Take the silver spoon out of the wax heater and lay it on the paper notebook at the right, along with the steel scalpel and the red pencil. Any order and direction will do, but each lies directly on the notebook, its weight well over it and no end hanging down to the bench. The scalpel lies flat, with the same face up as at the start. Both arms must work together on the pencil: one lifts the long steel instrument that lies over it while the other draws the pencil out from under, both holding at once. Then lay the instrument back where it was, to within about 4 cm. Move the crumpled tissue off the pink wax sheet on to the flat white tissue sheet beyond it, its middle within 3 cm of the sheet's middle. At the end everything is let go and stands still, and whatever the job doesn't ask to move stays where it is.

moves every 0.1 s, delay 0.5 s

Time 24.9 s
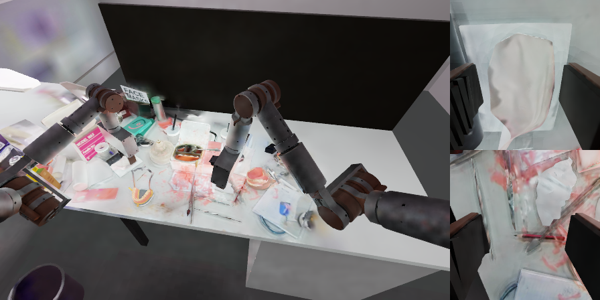C547 R499642343488599505539500592047e563609302 L409658384500600500579500439050e377609318 E500547

R498520498e504499503 L544480474508474497489
R500511499e507499506 L544483473508474497486
R502503501 L544483473508474497489
L535487479506481498491
L526490485504487499493e518500499
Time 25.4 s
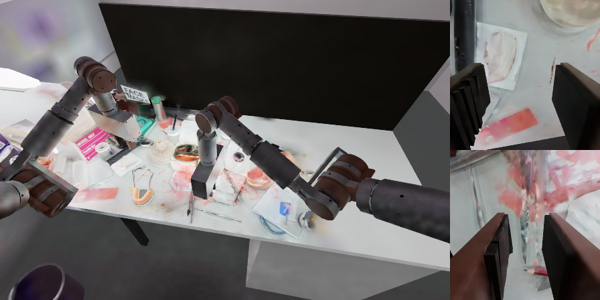C547 R490656341499600500531501595020e555600303 L421635377501600509594502467034e386608320 E500547

L512495492502493499500e504497502
Re503496504 L503498498
Re503497504
R501499502
hold
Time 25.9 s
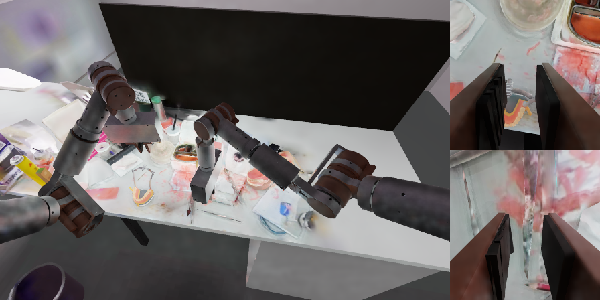C547 R490659341500600499531501595019e556600303 L441628365498598520600500509017e403615316 E500547

hold
hold
R501505500500501500500
R502510501
R502510501
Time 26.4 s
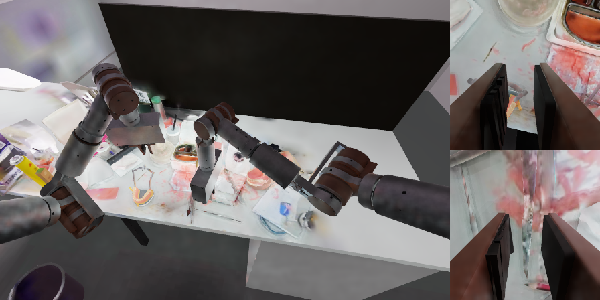C547 R490659341500600500531501595019e557599304 L441628364499598521600499510016e404614316 E500547

R501510500
R500505500
Re503497504
Re503497504
hold
hold
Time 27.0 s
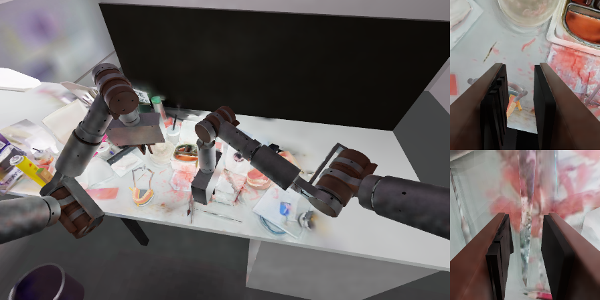C547 R490663342499600500532501595019e557600304 L441628364499598521600499510016e404615316 E500547

R500501500
R500502499
R500502500
R500502500
R500502500
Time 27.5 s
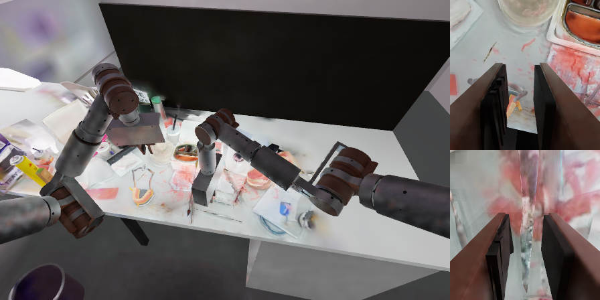C547 R490664342500600499532501595019e558600304 L441628364499598521600499510016e404614316 E500547

R500502500
R500502500e504496505
R500503500e505495506
R501502501
R500500500
R500500500
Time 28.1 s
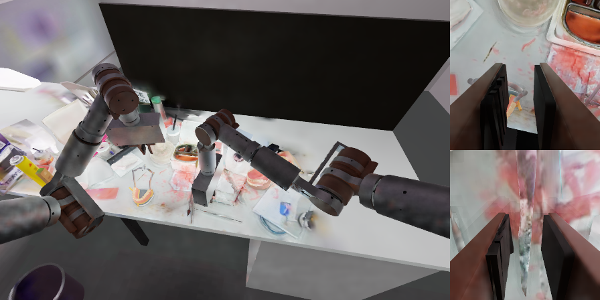C547 R490665342499600500532501595019e558600305 L441628364499598521600499510016e404614316 E500547

hold
hold
R500500500500500500481
R500500500500500500481
R500500500500500500491
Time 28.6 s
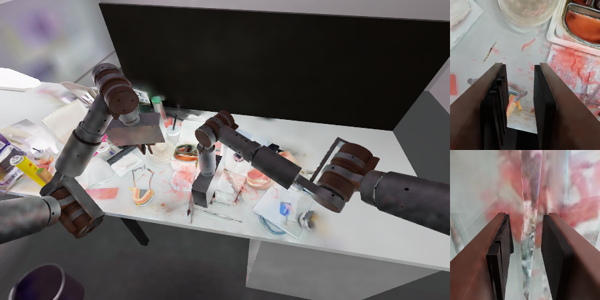C547 R490666341499600499532501595019e559599306 L441628364499598521600499510016e404614316 E500547

R500500500500500500491
R500499500500500500491
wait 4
R500487500
R499474500
R510464501500502500491
R523458501500503500491
R541475502501505500491
R554492501501508501491
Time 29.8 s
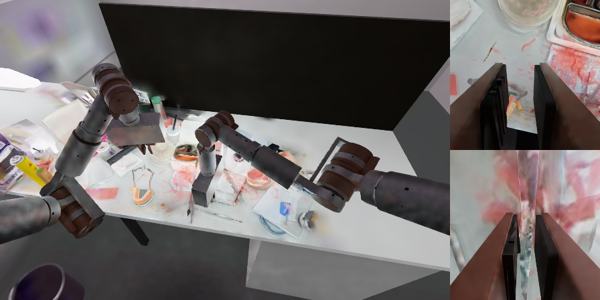C547 R491665341500600500532500595010e560599307 L441628364499598521600499510016e404615316 E500547

R562501500500509500491
R562501500500508500491
R561501499500508500491
R561501499500508500491
R560500500500508500491
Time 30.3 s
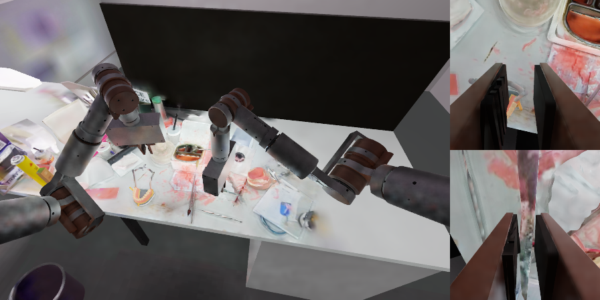C547 R506650342499600500539500592010e572602311 L441628364499598521600499510016e404615316 E500547

R561500500500508500491e555507499
R558505499500508500491e555505497
R555509500500508499491
R533522499500504499491
R512533500
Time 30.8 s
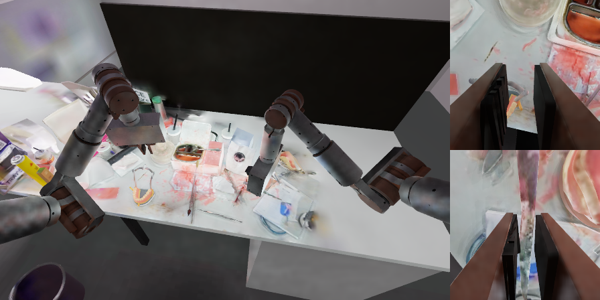C547 R538650341499600500553500585010e599614312 L441628364499598521600499510016e404615316 E500547

R503527498
R502517498
R500508499
hold
hold
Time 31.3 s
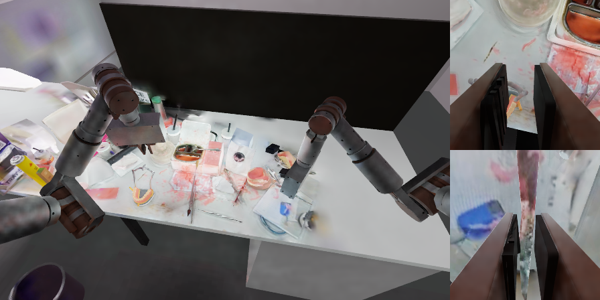C547 R558658341499600501561500580010e619618309 L441628364499598521600499510016e403615316 E500547

hold
R500499500500500500514
R500499500500501500513
R500499500500501500505
hold
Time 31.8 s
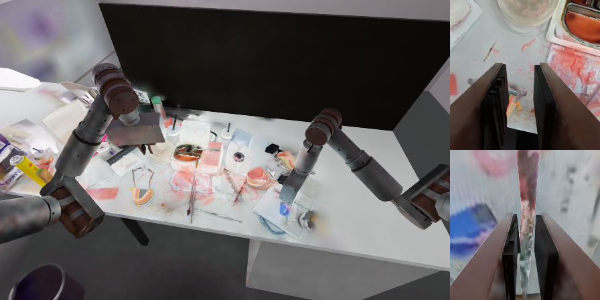C547 R558663340499600500561500579010e620621306 L441628364499598521600499510016e404615316 E500547

hold
hold
R498487500
R496475500
R489459504501499501500
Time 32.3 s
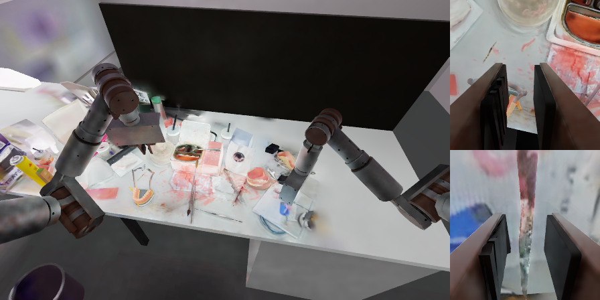C547 R558663340499600500561500579023e619620307 L441628364499598521600499510016e404615316 E500547

R484448506
R468457515502497503500
R455470523503494505500
R449483526503493506500e469475516
R447490528504492506500e469477512
R448492528504492506500
R447492527503493506500
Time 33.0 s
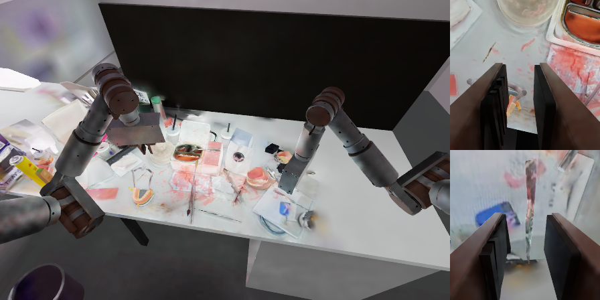C547 R551644343498600501560501580023e611613313 L441628364499598521600499510016e403615316 E500547

R448492527503493506504
R447491527503492506500
R452495528503494505500
R457498528502495504500
R467503528501497502500
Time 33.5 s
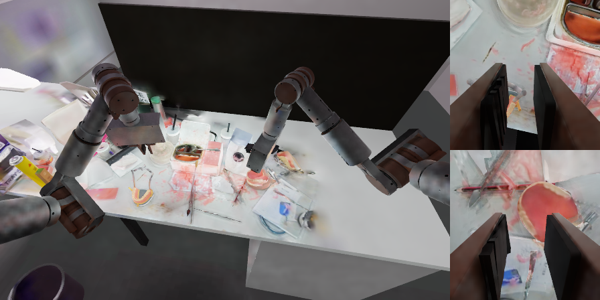C547 R524639358486599506547501588023e594601319 L441628364499598521600499510016e404615316 E500547

R475506528
R482506524
R486504519
R492501510
R497498501
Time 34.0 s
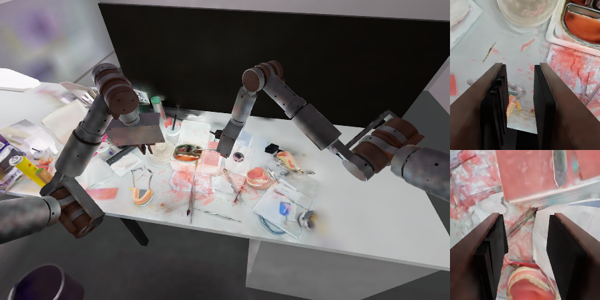C547 R501639373477597509538501593026e576588320 L441628364499598521600499510016e404614316 E500547

hold
hold
hold
hold
R497508501
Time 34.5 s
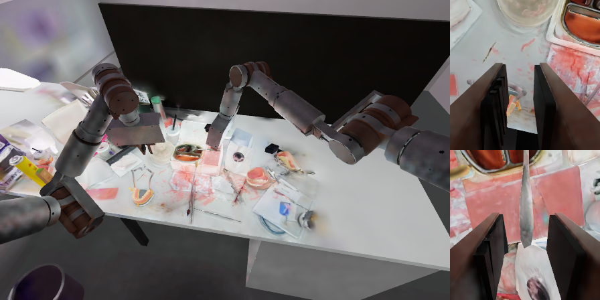C547 R495641382477597509538500593026e564575319 L441628364499598521600499510016e404614316 E500547

R495518502500499500500
R495519500
R496515500
R498507500500500500474
R498500499500500500474
R499499500500500501488
R500499500500500500488
R501500500500500500488
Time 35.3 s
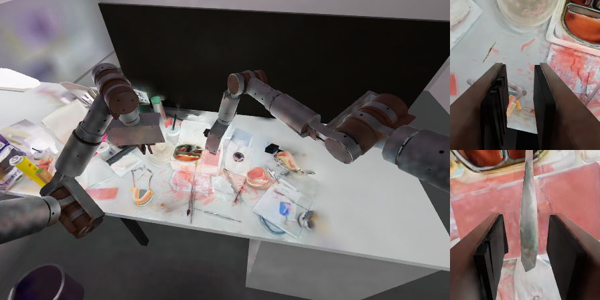C547 R493649382477597509537500593026e561573318 L441628364499598521600499510016e404614316 E500547

hold
Re498497499
Re498496499
hold
hold
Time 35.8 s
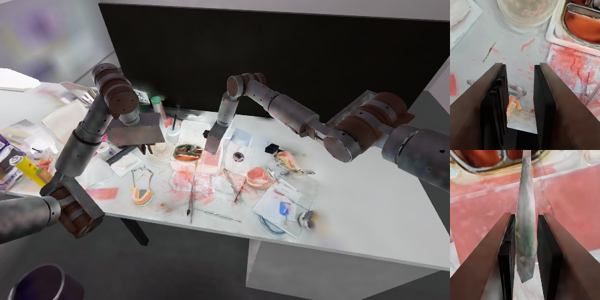C547 R493649382477597509536500593013e560572318 L441628364499598521600499510016e404614316 E500547

hold
R500487500e501494501
R499474500e503493503
R501464500
R501460496
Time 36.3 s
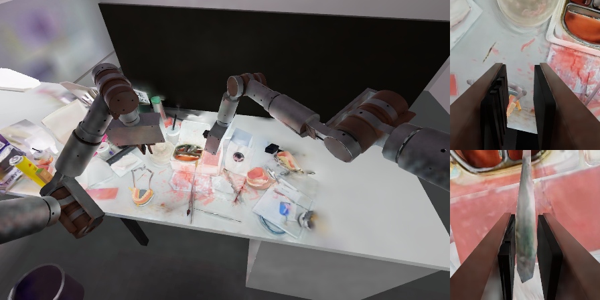C547 R493649382477597509536500593013e561572318 L441628364499598521600499510016e404614316 E500547

R510475475
R517490454
R530510446501501501490
R535512448502502503490
R543516453502504504490e553556488
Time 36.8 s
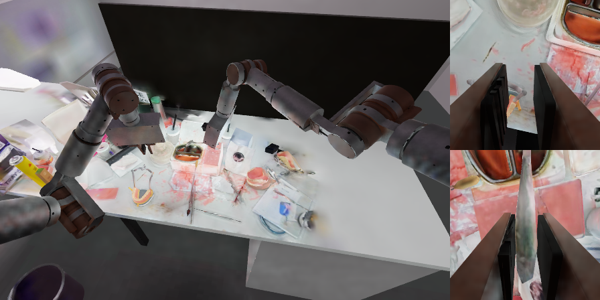C547 R493636381477597508537501593013e567576319 L441628364499598521600499510016e403614316 E500547

R547515458503506505490e554552483
R548516459503506506490
R548517459503506506490
R548516458503506506490
R549516458502506506490
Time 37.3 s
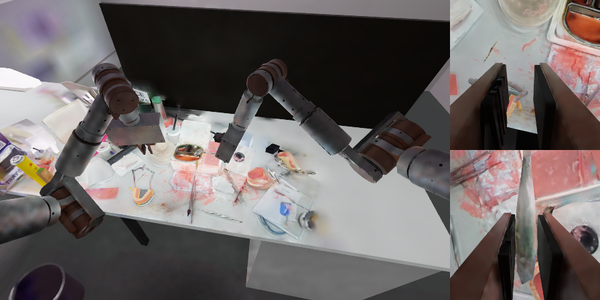C547 R507634356473595513541499591013e591599319 L441628364499598521600499510016e404615316 E500547

R549516458502506506490
R549516458503506505490
R546520461502505504490
R555524466502505502490e563302555
R549533476501505501490e532364531
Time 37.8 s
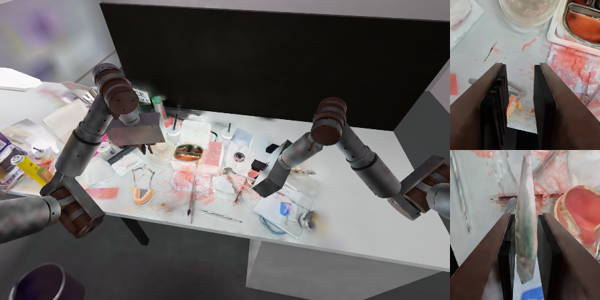C547 R532641336464590524553499585013e621612311 L442628364499598521600499510016e404615316 E500547

R550544483500504499490e523423509
R537538492e513471499
R515523496
R503510498
R503504497
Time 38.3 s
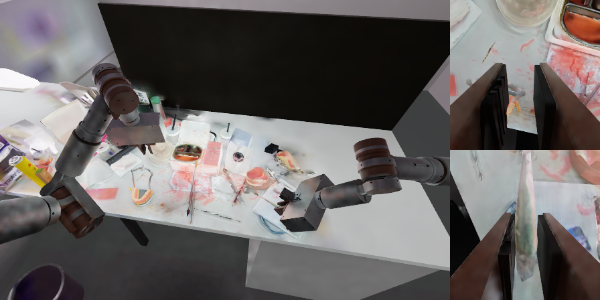C547 R546649319456584531559501581012e651587314 L441628364499598521600499510016e404615316 E500547

R502502498
R502502498
R502501498
R502501499
hold
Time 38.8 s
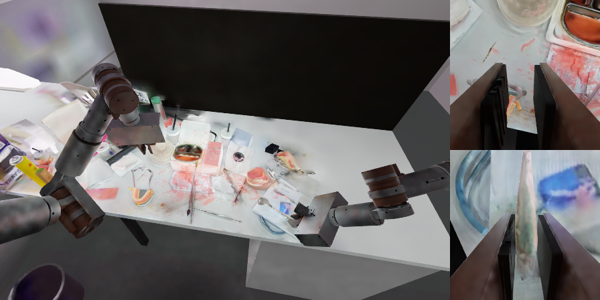C547 R555660318459585533561499579012e656573316 L441628364499598521600499510016e404615316 E500547

hold
R500500499500500500514
R500500499500500500514
R500500500500500500507
hold
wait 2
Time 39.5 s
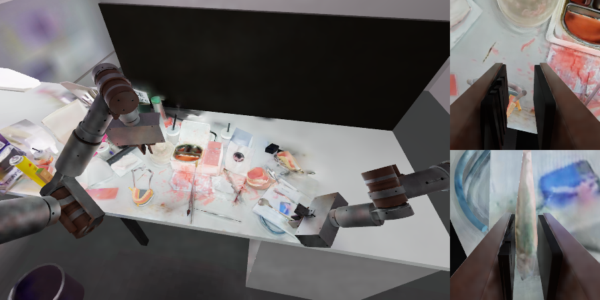C547 R555661318459585532561499579019e656573316 L441628364499598521600499510016e404615316 E500547

R503487498
R506475496
R503470502496510498500 L513502499501499500500
R501468512494518495500 L526504498501497500500e510496502
R494478513491522496500e479489509 L543506495502495499500e520495501
R492489514490524496500e477498510 L554508494503494499500
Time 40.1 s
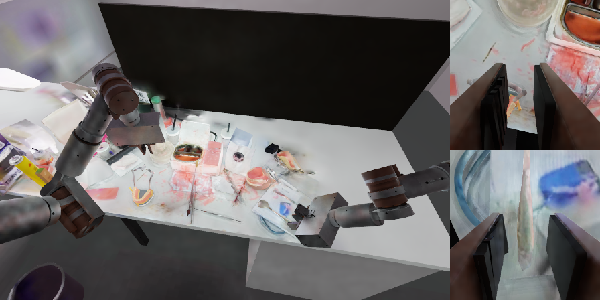C547 R556659316459585531561500579026e654569318 L441628364499598521600499510016e404614316 E500547

R491493513489525496494 L560508493503494498500
R491493513489525496494 L561509493503494498500
R491494514489525496495 L561509493502494498500e532487498
R491495514489525496500 L561508493502494498500e530482501
R491494513489525496500 L556510495503495499500
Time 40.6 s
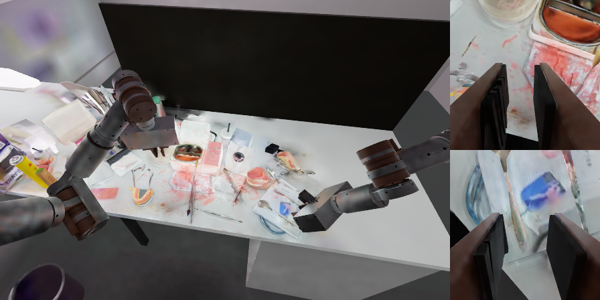C547 R556648321475592530584505554026e643554324 L457631362498597524598498517016e411613315 E500547

R491494513489525496500 L555514495503495499500
R492496510492519497500 L543523498502496499500
R494497507494514498500e489510503 L533529501e512490500
R498498503497507499500e495508501 L522533503e505491503
L514533506
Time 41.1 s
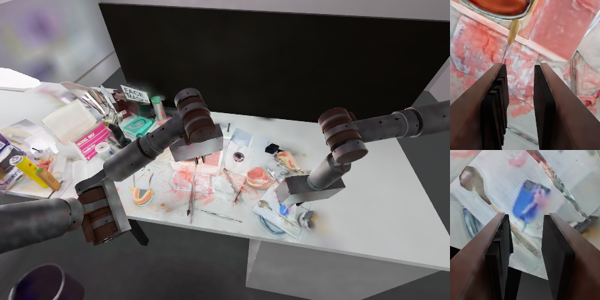C547 R553645328494598517600505507020e632555328 L489637360498596528595493529016e429608313 E500547

L512529504
L510524503
L505512501
L500502500
hold
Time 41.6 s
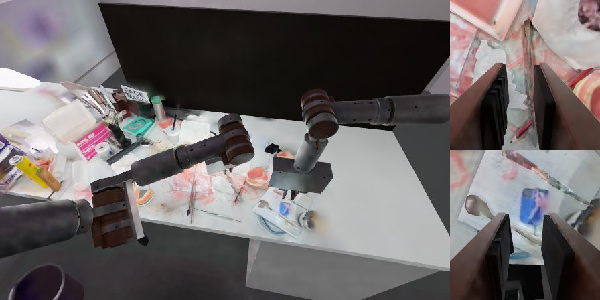C547 R551643331500600508599501485019e626557329 L505650360499595530594491532016e438605310 E500547

hold
hold
L499508503500498500500
L498517506500496500500
L498517504
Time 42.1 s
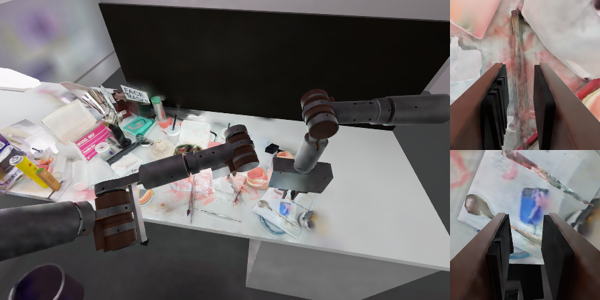C547 R551643331500600508599501485019e626557329 L508658362498595531594491532016e440605309 E500547

L499515502
L499508501
L499502500
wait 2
L500501500
hold
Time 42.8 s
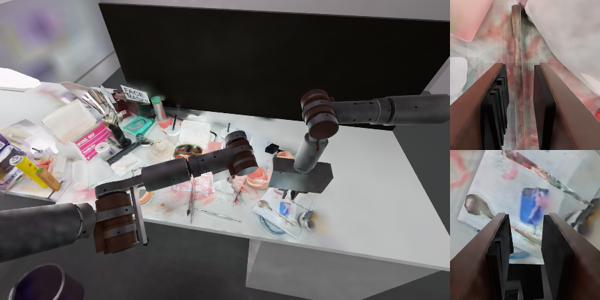C547 R551643331500600508599501485019e626557329 L507665364497595530593492535016e441606308 E500547

L500502500
L500502500
L500502500
L500503500
L500503500
L500503500
L500500500
L500500500
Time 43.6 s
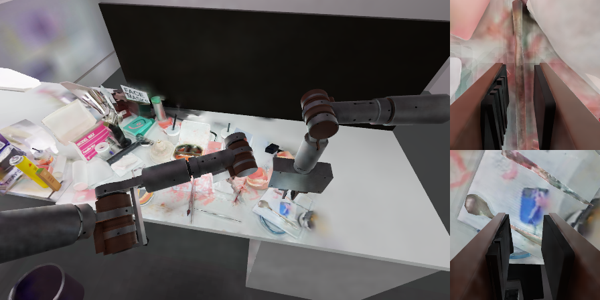C547 R551643331500600508599501485019e626557329 L507665364497595531593491535016e440606308 E500547

hold
hold
L500500500500500500485
L500500500500500500485
L500500500500500500495
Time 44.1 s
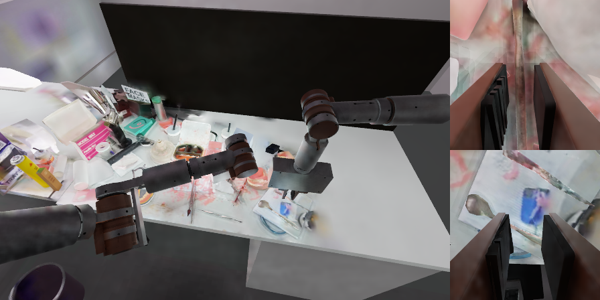C547 R551643331500600508599501485019e626557329 L508666364497595531593491535016e441606308 E500547

L500500500500500500495
L500500500500500500495
hold
hold
hold
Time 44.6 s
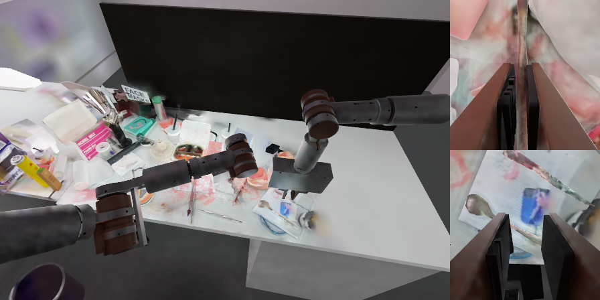C547 R551643331500600508599501485019e626557329 L508666364497595531593491535006e441606308 E500547

hold
L501486499
L501472498
L501460498
L500452498
L478463504501507496495
L456477510502512493495e438521520
R487501504499504500500 L440492514503512493495e424526516
R475503507498508500500 L440495514503513492495
R458505510497512501500 L453499511502510494495
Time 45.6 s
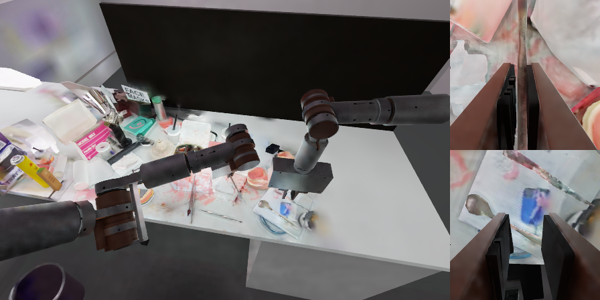C547 R551643331500600508599501485019e626557329 L507653362496595530593492536006e436606311 E500547

R447506513497515501500 L466499508501506497495
R442507513497516501500 L484500503500503499495
R442508513497516501500e445524496 L495500502
R455518510497510501500e457527493
R469528506498505501500
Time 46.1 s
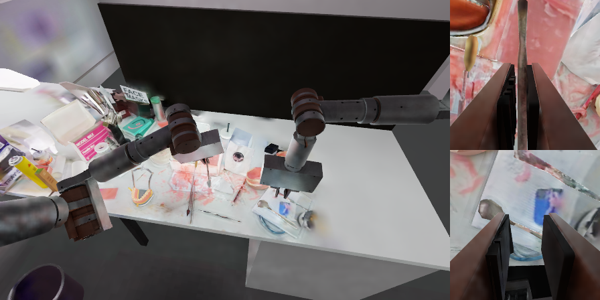C547 R541645335501600506597500474019e616560330 L482644369516593533597478513006e411612316 E500547

R482527504
R488523502
R494512501
R498503500
hold
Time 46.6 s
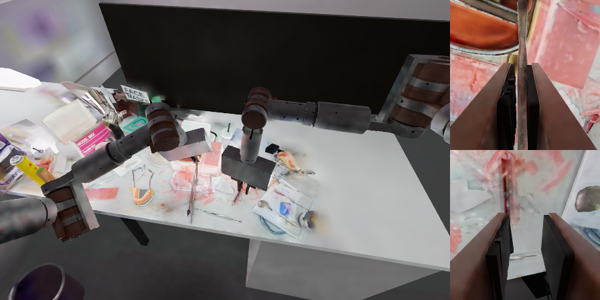C547 R516653342500600501588501452019e594570329 L478645369519593533597477510006e403614317 E500547

hold
hold
R498507499
R496515498
R497516497
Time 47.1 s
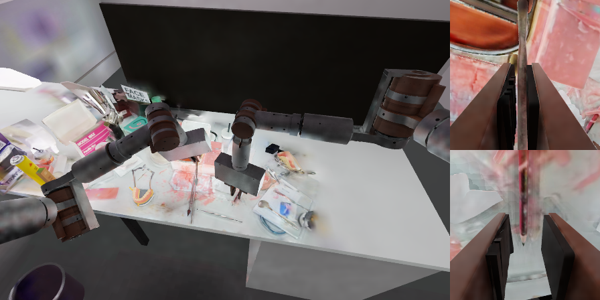C547 R513659342500600500588500452019e588575328 L478645369519593533597477510006e403614317 E500547

R499514498
R500507499
hold
hold
hold
R500501500
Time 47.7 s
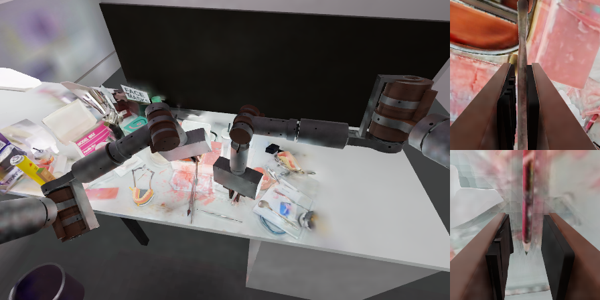C547 R512664342500600501588501452019e587577327 L478645369519593533597477510006e403614317 E500547

R500502501
R500502500
R500502500
R500502500
R500503500
R500503500
R500500500
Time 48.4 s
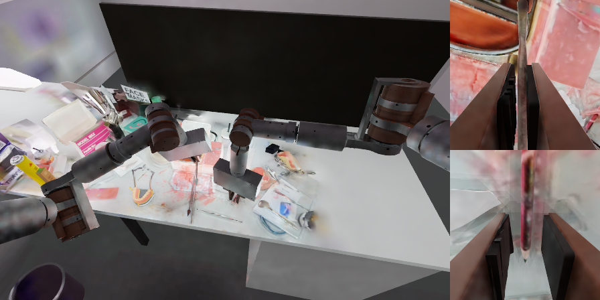C547 R512665342500600501588501452019e587578326 L478645369519593533597477510006e403614317 E500547

R500500500
R500500500
R500499500
R501498500
R501497500
